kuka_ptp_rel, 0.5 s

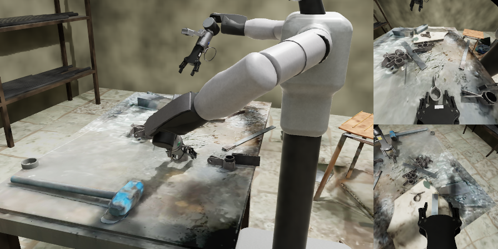R joints 70 65 -65 -62 34 18 75, 525 -356 173, 30 58 -75, 89 -46 0, 70. L joints -81 66 118 -88 -49 -13 -49, 373 194 19, 2 -74 -67, -100 -3 0, 56. Camera 37 1234 565, 27 -89 -37, -96 -29 -1

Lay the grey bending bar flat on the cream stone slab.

R: GRIP(70.4)
L: PTP_REL {A1 -5.36, A2 3.34, A3 -1.00, A4 -11.26, A5 1.96, A6 6.16, A7 -3.21}
L: GRIP(56.0)
